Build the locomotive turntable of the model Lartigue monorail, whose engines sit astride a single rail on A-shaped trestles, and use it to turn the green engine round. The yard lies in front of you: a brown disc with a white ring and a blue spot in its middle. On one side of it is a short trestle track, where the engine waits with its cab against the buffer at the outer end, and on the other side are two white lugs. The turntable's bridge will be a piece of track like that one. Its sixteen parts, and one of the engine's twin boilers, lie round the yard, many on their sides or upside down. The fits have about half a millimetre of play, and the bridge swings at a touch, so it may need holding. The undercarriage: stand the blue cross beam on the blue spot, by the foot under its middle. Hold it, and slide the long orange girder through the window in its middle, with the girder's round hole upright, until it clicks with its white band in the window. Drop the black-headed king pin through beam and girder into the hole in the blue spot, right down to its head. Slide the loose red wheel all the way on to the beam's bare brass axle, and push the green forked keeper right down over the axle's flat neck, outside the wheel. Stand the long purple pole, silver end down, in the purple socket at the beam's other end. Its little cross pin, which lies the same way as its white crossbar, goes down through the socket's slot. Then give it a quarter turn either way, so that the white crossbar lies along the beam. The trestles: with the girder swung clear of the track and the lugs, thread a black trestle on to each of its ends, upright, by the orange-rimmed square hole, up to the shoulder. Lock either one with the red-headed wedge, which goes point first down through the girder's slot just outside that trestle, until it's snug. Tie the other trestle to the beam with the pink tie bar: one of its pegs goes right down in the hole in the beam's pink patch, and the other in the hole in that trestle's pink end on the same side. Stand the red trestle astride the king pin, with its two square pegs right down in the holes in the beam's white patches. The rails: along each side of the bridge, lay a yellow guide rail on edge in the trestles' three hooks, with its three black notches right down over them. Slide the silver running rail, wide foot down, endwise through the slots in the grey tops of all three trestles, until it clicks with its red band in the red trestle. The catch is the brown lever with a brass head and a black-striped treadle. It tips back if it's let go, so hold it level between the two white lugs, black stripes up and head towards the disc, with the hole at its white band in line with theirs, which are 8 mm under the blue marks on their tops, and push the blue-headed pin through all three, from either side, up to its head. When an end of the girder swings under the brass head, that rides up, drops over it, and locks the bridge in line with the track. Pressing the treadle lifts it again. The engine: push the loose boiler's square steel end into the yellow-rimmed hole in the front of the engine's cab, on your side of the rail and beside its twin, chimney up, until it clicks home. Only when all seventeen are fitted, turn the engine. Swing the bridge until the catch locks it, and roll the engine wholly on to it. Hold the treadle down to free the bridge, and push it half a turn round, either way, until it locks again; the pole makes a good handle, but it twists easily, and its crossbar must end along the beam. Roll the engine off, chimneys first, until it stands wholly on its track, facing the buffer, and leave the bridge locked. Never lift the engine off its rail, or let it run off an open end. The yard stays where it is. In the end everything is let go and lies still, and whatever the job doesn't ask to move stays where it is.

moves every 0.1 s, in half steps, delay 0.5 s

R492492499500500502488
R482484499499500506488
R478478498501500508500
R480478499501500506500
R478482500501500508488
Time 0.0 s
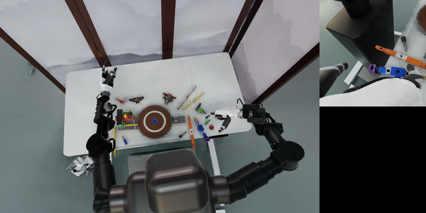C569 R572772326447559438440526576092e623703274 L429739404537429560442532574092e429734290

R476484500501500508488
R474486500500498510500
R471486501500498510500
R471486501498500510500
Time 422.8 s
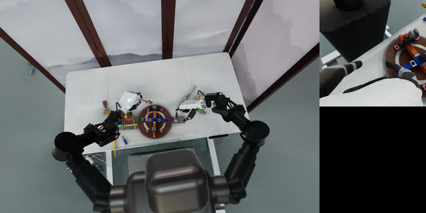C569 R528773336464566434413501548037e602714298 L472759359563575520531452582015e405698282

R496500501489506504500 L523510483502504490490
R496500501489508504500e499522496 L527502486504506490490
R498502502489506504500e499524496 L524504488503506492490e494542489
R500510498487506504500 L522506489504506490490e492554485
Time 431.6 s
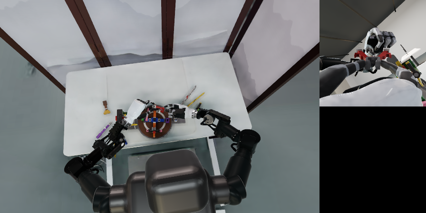C569 R506762347413453487459558570022e600732293 L488757347587546516525429566029e404742262

L476490488496494499500
R498502500504498499490 L474494488496492499500
R498502500511494496490 L472496487494490499500
R498500502513494496490 L472498485492490499500
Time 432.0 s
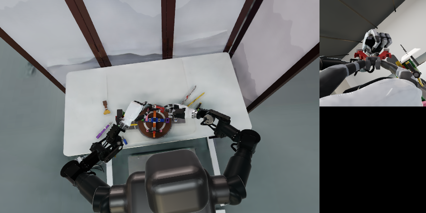C569 R506762347413453487459558570022e600732293 L484755344587546518522431569029e401741259

R496496501513494496490 L474498488494490499500
R496498499513492496490 L472498487494490499500
R498496502509494497490 L483500491496494499500
R494498501515492494490 L494502497e502506490
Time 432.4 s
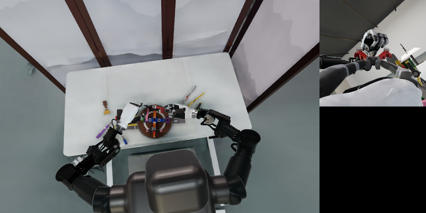C569 R506763347412455485459557571022e599732293 L479753342586545522517432572029e398738255

R492500499526484490490 Le503510492
R490498500530482489490
R489498502532484489490
R488500500532482491490
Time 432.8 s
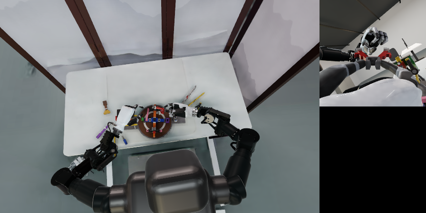C569 R506763347412459478457552574022e598732294 L474752339585545526511435575029e395736251

R488500500530482491490
R486500500530482489490
R486500498530482489490
R484500497530482489490
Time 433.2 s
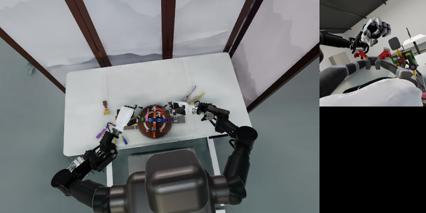C569 R505764346412471463453542578022e596730296 L474752339585545526511436576029e395737249

R484500497530482489490
R484500499530482491490
R484500497530482491490
R484502497530482489490
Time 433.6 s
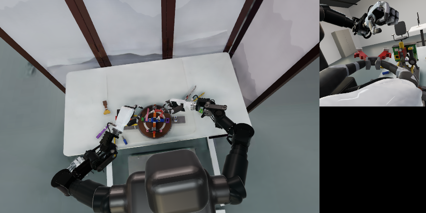C569 R504766346416489447446529579022e592728299 L474752339585545526511436576029e395737249

R484502499530484489490
R484500499530484489490
R484500497530482489490
R482500497530482491490
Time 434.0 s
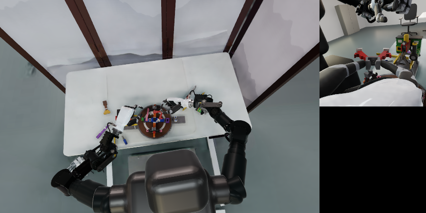C569 R501767345423508436438516577022e588726302 L474752339585545526511436576029e395737249

R482502497530482491490
R485504495530482489490
R483502495532482489490
R483502495532482489490
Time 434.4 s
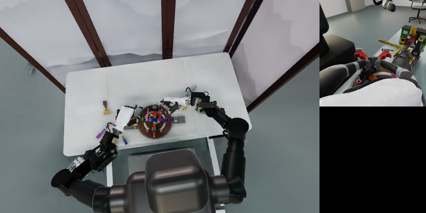C569 R499769345433529432430506571022e586723304 L474752339585545526511436576029e395737249

R483502495530480489490
R483502495530480489490
R482502497530482489490
R485504495530482489490
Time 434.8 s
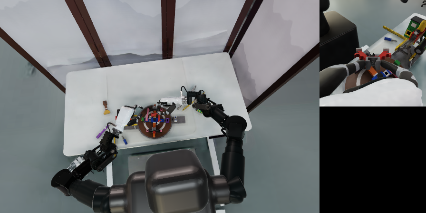C569 R497770344445550433422497563022e583720306 L474752339585545526511436576029e395737249

R486504498530482489490
R487504496530482489490
R484506497530482489490
R485506495530482489490
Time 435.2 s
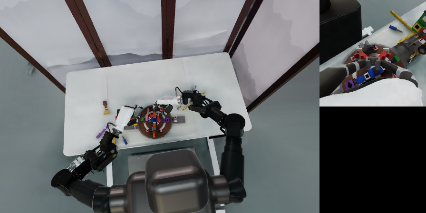C569 R495772344458568440414492551022e581716307 L474752339585545526511436576029e395737249

R487506496532482489490
R488508498532482489490
R488508498530482489490 Le503508494
R490502496517490493490 Le503508494
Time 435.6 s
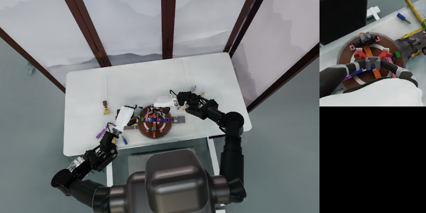C569 R493774343471583452408490537022e579713308 L474752339585545526511436576029e395737249

R490502498515490494490
R494508501522488491490
R492506499519488493490
R492504497515490494490
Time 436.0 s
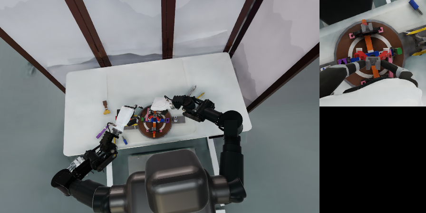C569 R491777343484594470403491523022e577710309 L474752339585546526511436576029e395737249

R494506499515492494490
R494506499515492494490
R494506499515492494490
R494504499511494496490
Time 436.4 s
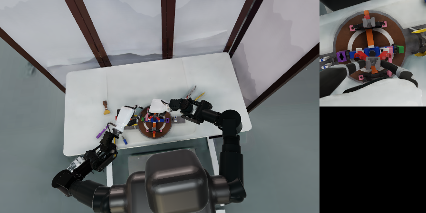C569 R490778342491598482401493515022e575708310 L474752339585545526511436576029e396738249

R496502499507496497490
R498504502506496499490
R498506502504496499490
R498508500504498499490
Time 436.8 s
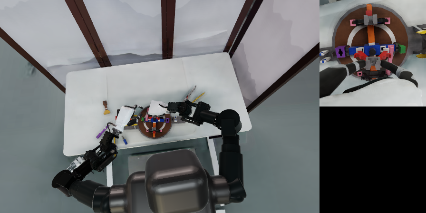C569 R490780342496600492400496509022e574707310 L474752339585545526511436576029e396738249

R498510500505498497490
R498510498505496497490
R498508500
R498508502504498499490
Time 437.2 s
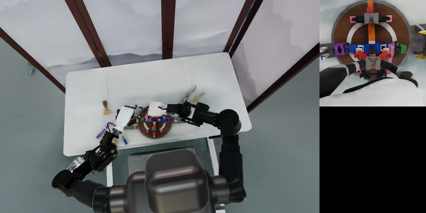C569 R489781342497600496400497506022e574707310 L474752339585545526511436576029e396738249

R500506502
hold
hold
hold
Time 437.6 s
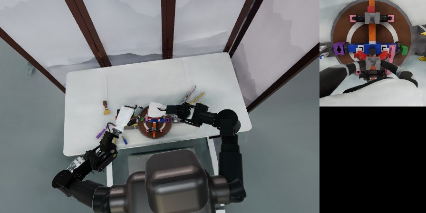C569 R489783342499600499400499504022e573707310 L474752339585545526511436576029e396738249

hold
R498504500
R500508500502498500490
R500508500504498501490
R502506500
R500506498
R500508500
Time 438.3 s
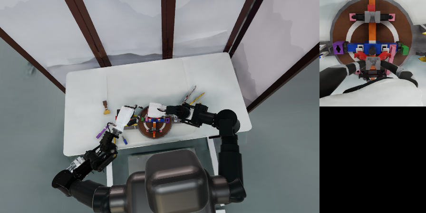C569 R489783342499600500400499503022e573708310 L474752339585545526511436576029e396738249

R500508500
R500508500
R500508500
R500508502
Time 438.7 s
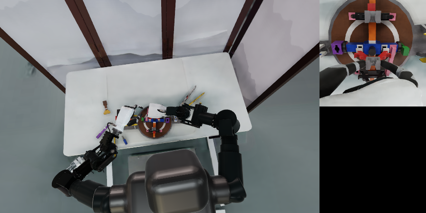C569 R489785342499600502400499502022e572709310 L474752339585545526511436576029e396738249

R500506500
hold
hold
hold
